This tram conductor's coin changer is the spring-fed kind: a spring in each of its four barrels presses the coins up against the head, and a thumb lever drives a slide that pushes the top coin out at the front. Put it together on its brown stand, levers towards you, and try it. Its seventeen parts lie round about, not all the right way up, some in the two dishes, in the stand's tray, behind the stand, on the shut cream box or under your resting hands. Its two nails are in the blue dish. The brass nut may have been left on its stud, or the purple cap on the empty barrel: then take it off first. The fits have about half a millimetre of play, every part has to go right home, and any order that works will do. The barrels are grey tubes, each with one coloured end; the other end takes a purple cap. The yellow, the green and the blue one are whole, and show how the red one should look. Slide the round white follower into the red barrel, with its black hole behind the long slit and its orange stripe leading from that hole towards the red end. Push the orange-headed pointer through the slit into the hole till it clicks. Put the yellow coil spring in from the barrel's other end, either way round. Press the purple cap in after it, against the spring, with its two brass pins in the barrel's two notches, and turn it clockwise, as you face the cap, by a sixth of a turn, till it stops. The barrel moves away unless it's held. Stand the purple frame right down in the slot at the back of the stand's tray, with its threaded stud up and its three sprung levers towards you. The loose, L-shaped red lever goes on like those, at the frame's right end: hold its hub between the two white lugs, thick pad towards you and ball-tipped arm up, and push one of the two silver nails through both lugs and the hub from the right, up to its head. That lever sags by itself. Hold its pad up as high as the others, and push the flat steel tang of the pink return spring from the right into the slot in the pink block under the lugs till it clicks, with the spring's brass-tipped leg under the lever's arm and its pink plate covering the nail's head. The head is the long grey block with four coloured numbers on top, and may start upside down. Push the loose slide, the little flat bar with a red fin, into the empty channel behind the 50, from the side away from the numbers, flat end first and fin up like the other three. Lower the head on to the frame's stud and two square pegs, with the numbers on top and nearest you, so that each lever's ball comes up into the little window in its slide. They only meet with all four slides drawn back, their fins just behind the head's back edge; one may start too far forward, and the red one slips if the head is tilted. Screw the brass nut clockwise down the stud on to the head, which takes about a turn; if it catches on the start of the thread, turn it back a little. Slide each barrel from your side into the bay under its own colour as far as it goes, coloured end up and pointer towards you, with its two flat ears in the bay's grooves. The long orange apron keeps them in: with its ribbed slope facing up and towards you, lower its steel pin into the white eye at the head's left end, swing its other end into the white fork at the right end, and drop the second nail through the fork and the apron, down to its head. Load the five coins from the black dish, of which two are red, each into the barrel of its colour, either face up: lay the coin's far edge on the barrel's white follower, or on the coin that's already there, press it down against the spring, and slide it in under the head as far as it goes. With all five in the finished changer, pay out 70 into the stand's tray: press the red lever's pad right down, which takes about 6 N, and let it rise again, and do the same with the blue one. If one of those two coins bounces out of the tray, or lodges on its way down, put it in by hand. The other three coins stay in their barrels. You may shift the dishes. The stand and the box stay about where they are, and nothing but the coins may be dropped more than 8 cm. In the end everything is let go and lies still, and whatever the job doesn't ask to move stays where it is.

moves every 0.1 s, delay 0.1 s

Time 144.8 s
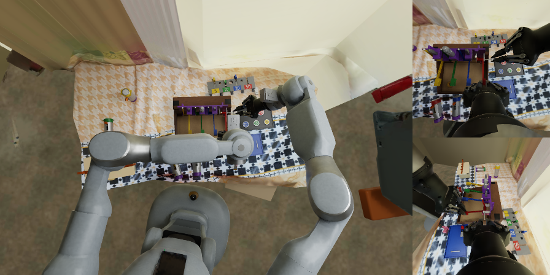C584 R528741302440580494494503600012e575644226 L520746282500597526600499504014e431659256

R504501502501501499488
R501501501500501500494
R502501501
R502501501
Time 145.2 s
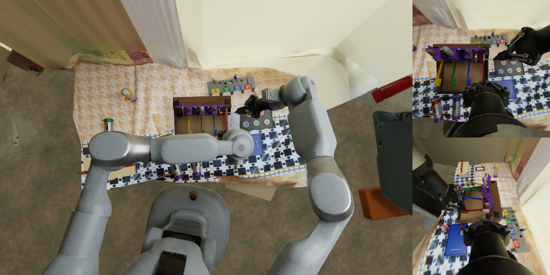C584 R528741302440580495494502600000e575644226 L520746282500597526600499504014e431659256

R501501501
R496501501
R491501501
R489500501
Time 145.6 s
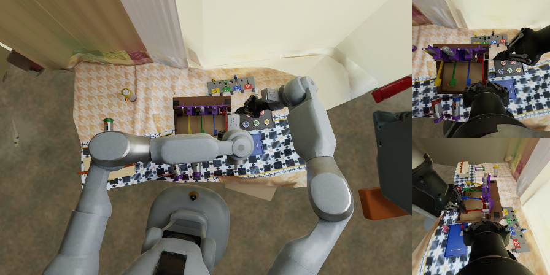C584 R527741302440580495495503600000e575644226 L520746282500597526600499504014e431659256

R489500501
R493500501
R495500501
R495500502
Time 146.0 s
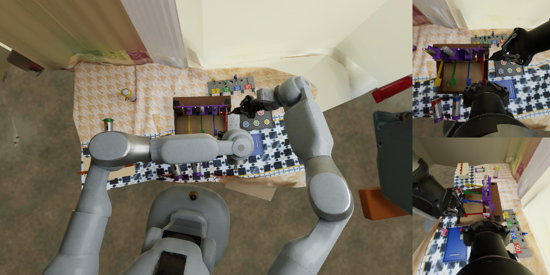C584 R523741302440580495495503600000e575643226 L520746282500597526600499504014e431659256

R494500501
R495501501
R496501501
R496501502
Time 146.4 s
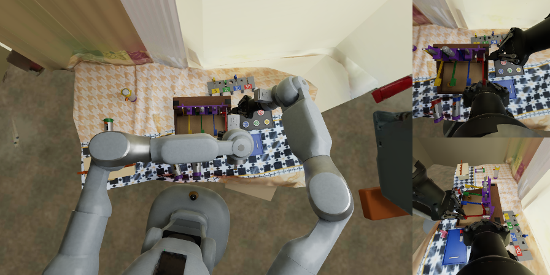C584 R521741302440580495495503600000e575643226 L520746282500597526600499504014e431659256

R496500502
R497500502
R497500501
R497500501
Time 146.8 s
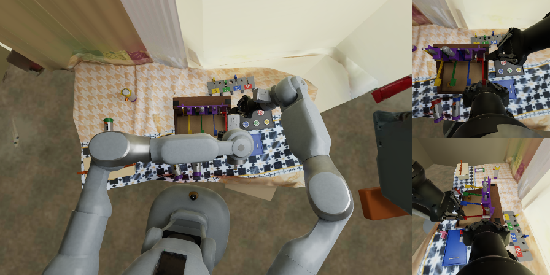C584 R521741302440580495495503600000e575643226 L520746282500597526600499504014e431659256

R497500501
R497500501
R497500501
R498500501
R498500501
R498500501
R498500501
R498500501
R498500501
R498500501
R504493501501500500507 L500493499500500500507
R509486501 L500485499
R515492494499500498532 L500480500
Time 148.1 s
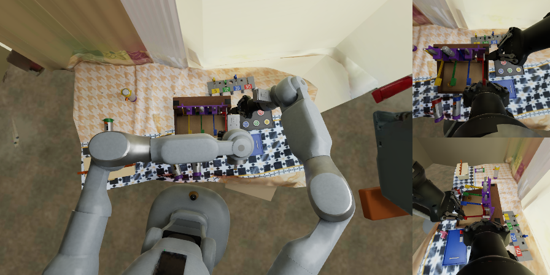C584 R521739302440580495495502600000e576641225 L520744281500597526600499504014e431658256

R519503486498501497532 L500478502
R522521470497502494524 L500483503
R525531460497502493507 L501486504
R524533449496501492500 L500492502
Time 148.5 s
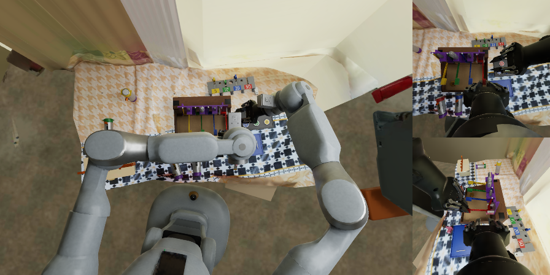C584 R529744293446584494497505600031e583638220 L520738282500597525600499504014e430655257

R523533446497501492500 L500495502
R519528444499500492500e531498467 L500498502
R518526443500500492500e531501464 L500498501
R509518449502500494500 L500498501
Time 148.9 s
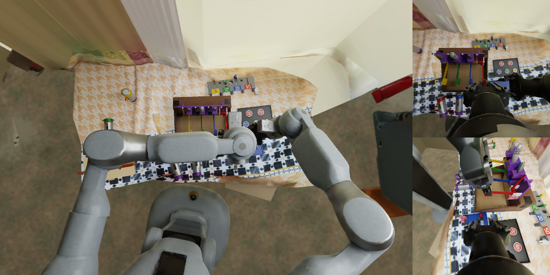C584 R538757272457590495499506600031e594636209 L520737282500597525600499504014e431655257

R506514452502499495500 L500498501
R504509459503498496500 L500498501
R504507466503499496500 L500498501
R502504476502499497500e512503479 L500498501
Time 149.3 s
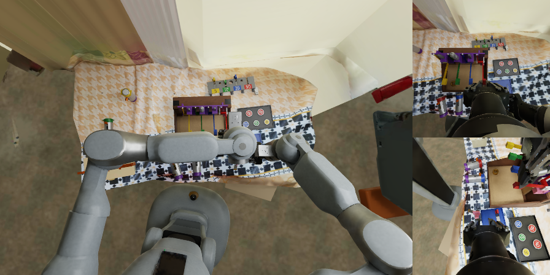C584 R540761256463593499498501600031e602635198 L520737282500597525600499504014e430655257

R502502483501499498500e509505483 L500498501
R501501492
R501501498
R502501501
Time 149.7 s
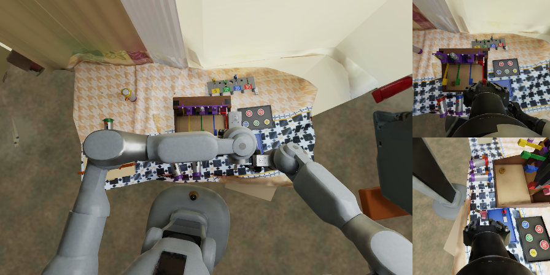C584 R540761251464593499497500600031e604635194 L520736282500597526600499504014e430655257

R503501501
R503501501
R503501501
R502501501
R502501501
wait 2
R499505500501502500500
R496509499501503499500
R494510495
R493508496500501500500
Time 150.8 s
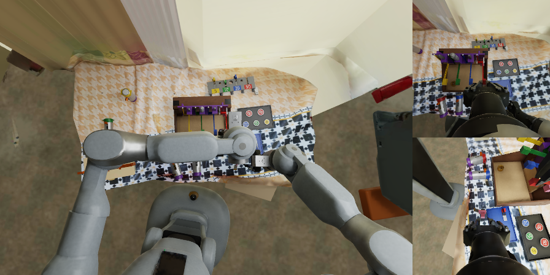C584 R540764252466594501500499600031e604637194 L520736282500597526600499504014e430655257

R496505498
R496504498
R496505500
R497506499
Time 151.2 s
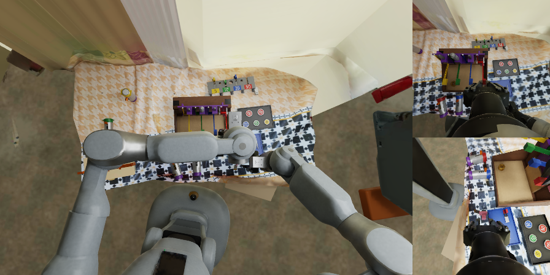C584 R539767251466594502500498600031e604638195 L520736282500597526600499504014e430655257

R498506500
R498505500
R498502500500500500469
R499500500500501500469
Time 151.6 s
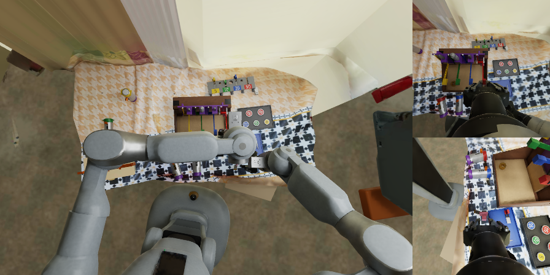C584 R538769251466594502501499600021e603639196 L520736282500597526600499504014e430655257

R499500500500500500479
R499500500500500500485
R499500500500500500485
R499500500500500501485
hold
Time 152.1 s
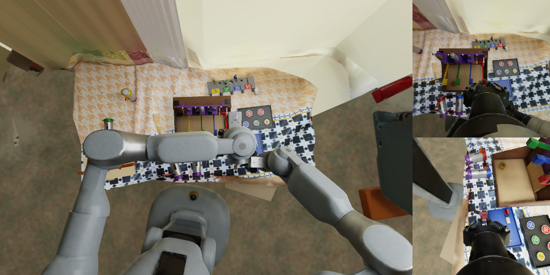C584 R538769251466594502501498600016e603639196 L520736282500597526600499504014e430655257

hold
hold
hold
R500488499
R500477500
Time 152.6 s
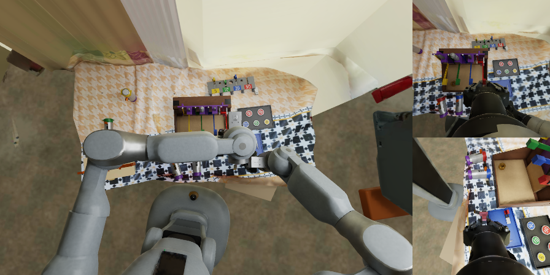C584 R538767251465594501501499600016e604638195 L520736282500597526600499504014e430655257

R497472509500499501490
R496472517500499503490
R496479530501499505490
R497486539501499506490e493509514
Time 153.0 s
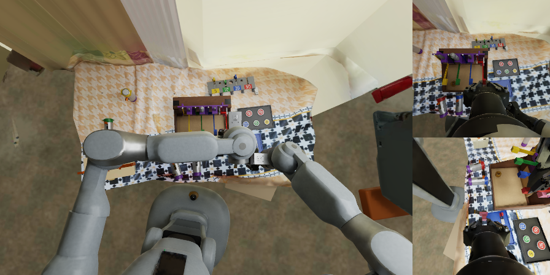C584 R536757257461592501500499600016e603636196 L520736282500597526600499504014e430655257

R496488550500499507490e488516522
R494487558500499509490
R494486563501500509490
R496487561501500509490
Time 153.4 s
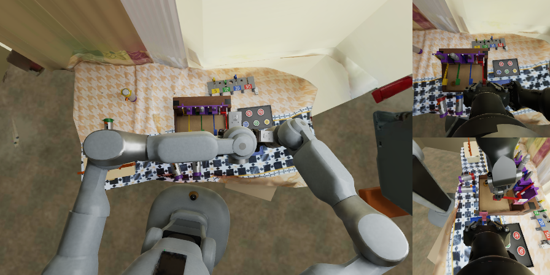C584 R533751278449586499498500600016e596642206 L520736282500597526600499504014e430655257

R497489554501499508490
R499491549501500506490e472525527
R499493540500501505490e475523522
R498494533500501505490
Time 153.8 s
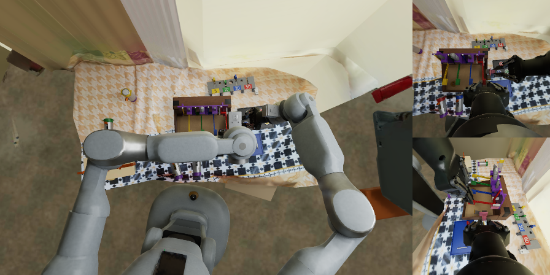C584 R530747296440580498496500600016e586649217 L520736282500597526600499504014e430655257

R499496523501500503490
R500497517
R500498507
R499499503
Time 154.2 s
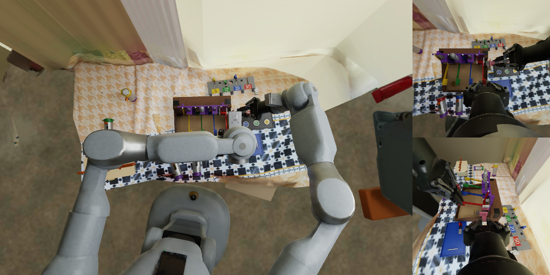C584 R530745303438578499496499600016e579653222 L520736282500597526600499504014e430655257

hold
hold
hold
hold
hold
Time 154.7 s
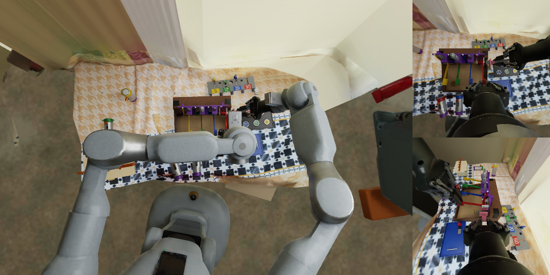C584 R530745303438578499496499600016e579653222 L520736282500597526600499504014e430655257

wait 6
R498500499
R496500499499500499490
R497501499
hold
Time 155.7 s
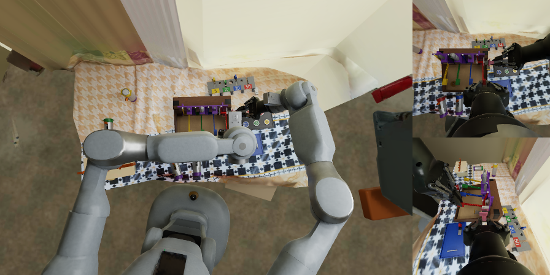C584 R529745303438578498496499600016e579653222 L520736282500597526600499504014e430655257

hold
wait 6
R498500500
R495500500
R493500500
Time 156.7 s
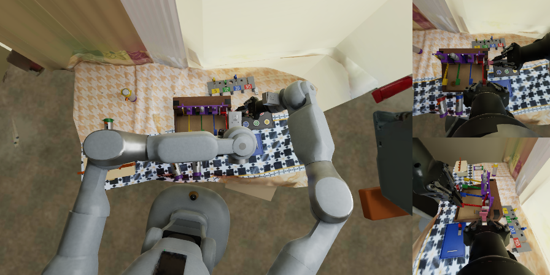C584 R528746303438579498496500600016e579652223 L520736282500597526600499504014e430655257

R494500500
R494500500
R494499500
R493499500
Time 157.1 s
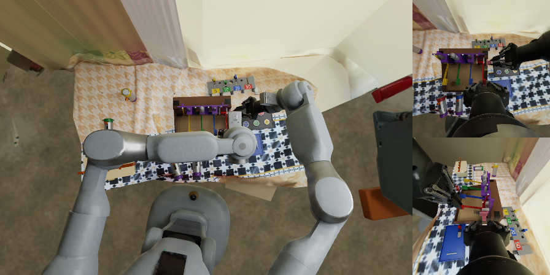C584 R526746303438579498496500600016e578652223 L520736282500597526600499504014e430655257

R494500500
R496500500
R497500500
R497500500
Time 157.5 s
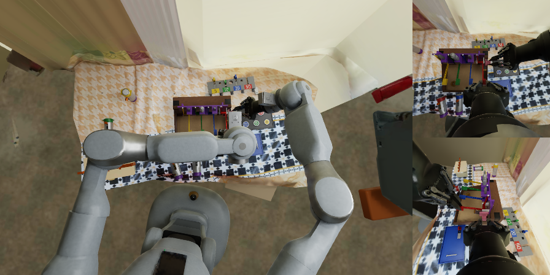C584 R525746303439579498496500600016e578652223 L520736282500597526600499504014e430655257

R497500500
R498500500
hold
hold
R500499500500499500516 L500500500500500500517
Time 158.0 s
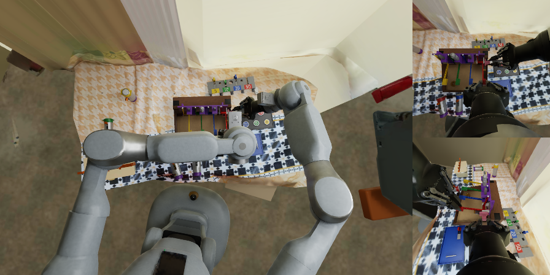C584 R524746303439579498496500600016e578652223 L520736282500597526600499504014e430655257

R500499500500499500516 L500500500500500500517
R500500500500500500514 L500500500500500500512
R501500500500500500505
hold
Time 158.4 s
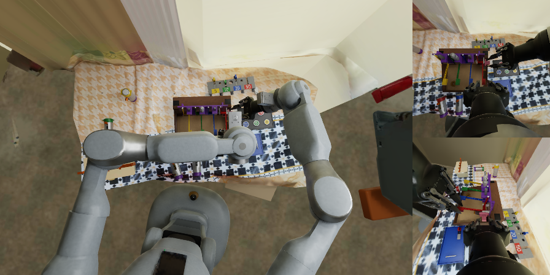C584 R524745303438579497495500600030e578652223 L520736282500597526600499504029e430654257

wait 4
R508492501500501500500 L500489497
R514483502500502500500 L500478494
R519474514500513499506 L498468496503502500508
R517470524500522499506 L493466499505503501508
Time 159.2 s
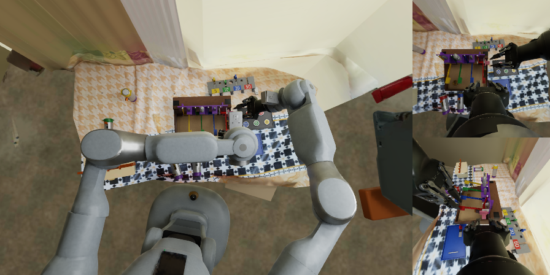C584 R529740305439579502504500600032e581649221 L520729281500596527600499504031e428650257

R516472528501526500500 L479464510514508502506
R515477529501529500500 L468464520522514503500
R515486527500529500500 L465464516525517504500
R513492527500529500500 L468461511526518505500e465457497
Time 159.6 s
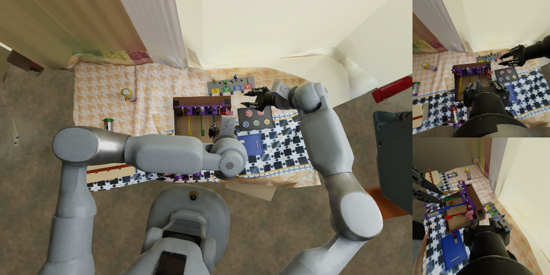C584 R537731318447580528546500589036e589645214 L508713289502585553599505489037e418636258

R514497528500529500500e509512489 L473464508526518505500e470454494
R513500526499528500500e505515493 L475467510526517505500
R512508526499528501500 L479483511525517505500
R512515526500527500500 L484494514525517505500
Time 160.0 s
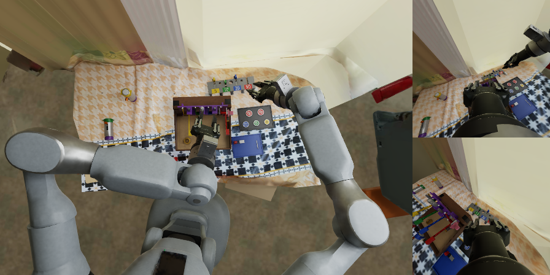C584 R544731331465580548580499560036e591650212 L499697297514557581593520470037e407623256

R510534523500525500500 L486504510525516505500e494486496
R507548521499523500500 L489504507525516505500e501488497
R507553515498519500500e478526515 L491505498525517506500
R507548512499515500500e478520514 L491506493525516506500
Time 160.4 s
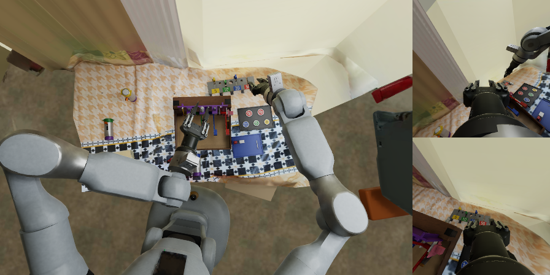C584 R547748340482580557595500530036e585660215 L495695301533523592583540460037e401623255

R510538510500511498500 L491508483524515506500
R507534507499509499500 L492506478525515505500e453567498
R504523506499507500500 L489504471524514505500e442569489
R503514505500505500500 L489499466525514505500
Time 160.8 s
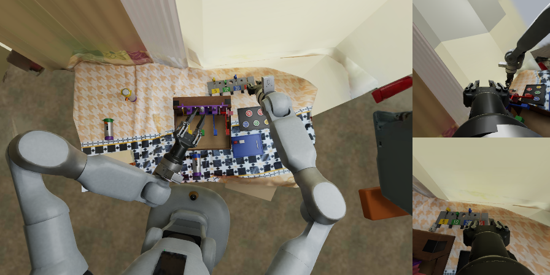C584 R550761344491581558599499517036e579666219 L494694291554491584569562462037e392637254

R503506503 L491495462525514504500
R501503500e498492505 L490495461525514505500e470520486
Re499489505 L489500463525514506500
R503499500 L490503467526514505500
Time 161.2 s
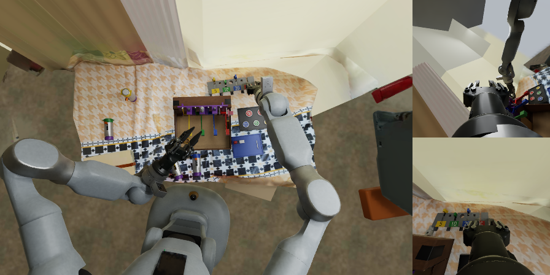C584 R550762345492581559599500514036e577667220 L491689273572466560557578475037e378649248

R501500500 L489510467526514505500e480512487
L485516467525513505500e479513486
L486517473520511504500
Re498491504 L488515478517509504500
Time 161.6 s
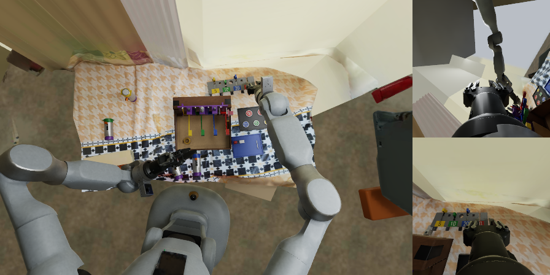C584 R551762345492581559599499514036e577665221 L487692258584454529550587493037e372653244

Re498489505 L491512483512506503500e485509489
L493510490508503502500e483511486
L497505496503501501500
L499502501
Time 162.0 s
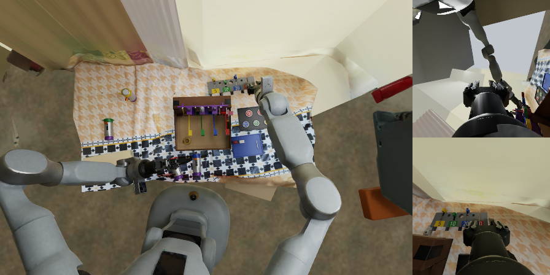C584 R551762345493581559599499514036e576663222 L485695252587454517547589502037e368655241

hold
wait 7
R500502502
R501503504501500501500
R502506505
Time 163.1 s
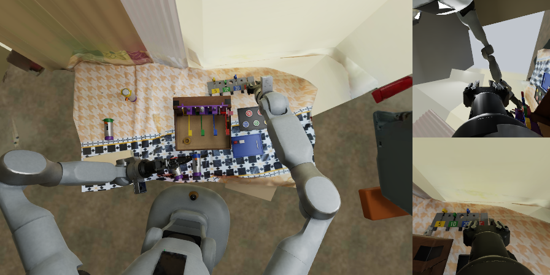C584 R550762346491580559599500515036e575663222 L485695252587454518546589502037e368655240

R503509504
R501509504
R501508503
R502507502e493498506
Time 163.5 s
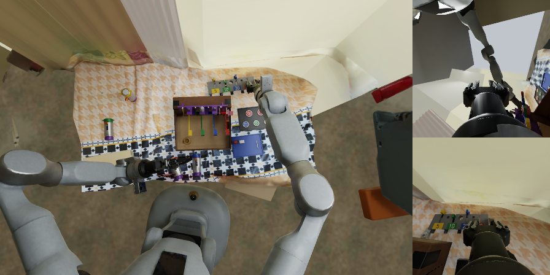C584 R550765348491580560599500514036e572665224 L485695252587454518546589501037e368655240

R502506502e492497506
R502504503
R502504504
R501503502500500500464
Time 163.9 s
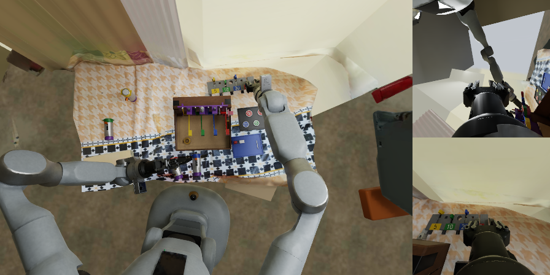C584 R550767349491580560599500514036e570665225 L485695252587454518546589501037e368655240

R501503499499500500464
R501502499499500500470
R501502499500500499470
R501502499500500499470
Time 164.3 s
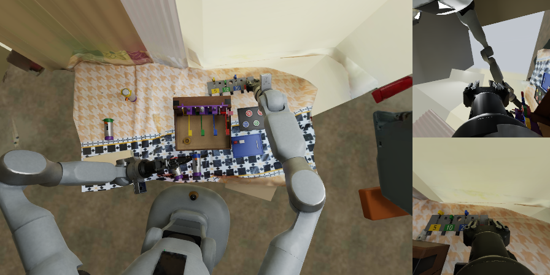C584 R550767349491580559599500514030e569665226 L485695252587454518546589501037e368655240

R501502498
R501502498
R501502498
R501502498
R501502499
R501502499
R501502498
R501502498
R501502499
R501502499
R501502499
R501502499
R501498499
R501494500500501500490
